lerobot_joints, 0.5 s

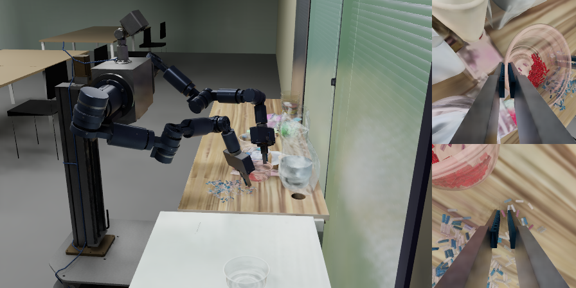R joints 159 -119 3 30 55 -64 -151, 524 2 24, 34 13 -93, 57 -82 9, 11. L joints -142 -101 119 -45 -35 77 2, 599 164 65, 13 -43 -89, -50 -81 32, 5. Camera 573 -1774 854, -10 93 -34, 99 11 0
{"right_j1.pos": 158.7, "right_j2.pos": -118.5, "right_j3.pos": 2.9, "right_j4.pos": 30.1, "right_j5.pos": 54.9, "right_j6.pos": -64.4, "right_j7.pos": -151.3, "right_grip.pos": 12, "left_j1.pos": -142.3, "left_j2.pos": -100.9, "left_j3.pos": 119.0, "left_j4.pos": -45.3, "left_j5.pos": -35.3, "left_j6.pos": 77.1, "left_j7.pos": 1.6, "left_grip.pos": 6}

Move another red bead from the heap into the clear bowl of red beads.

{"right_j1.pos": 160.2, "right_j2.pos": -121.8, "right_j3.pos": 4.9, "right_j4.pos": 21.7, "right_j5.pos": 60.8, "right_j6.pos": -63.9, "right_j7.pos": -157.7, "right_grip.pos": 13, "left_j1.pos": -142.3, "left_j2.pos": -100.9, "left_j3.pos": 119.0, "left_j4.pos": -45.3, "left_j5.pos": -35.3, "left_j6.pos": 77.1, "left_j7.pos": 1.6, "left_grip.pos": 1}
